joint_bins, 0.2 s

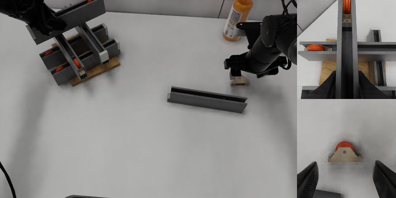R joints 9 125 -92 -2 54 3, 459 -238 57, 18 2 -98, 14 -99 1, 64. L joints 6 119 -99 -38 57 74, 505 251 149, 37 -48 -80, -77 -64 2, 21. Camera 25 -23 687, 47 5 -88, 10 -100 0

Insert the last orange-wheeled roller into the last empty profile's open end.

128 128 128 128 128 128 166 128 129 132 126 125 131 0
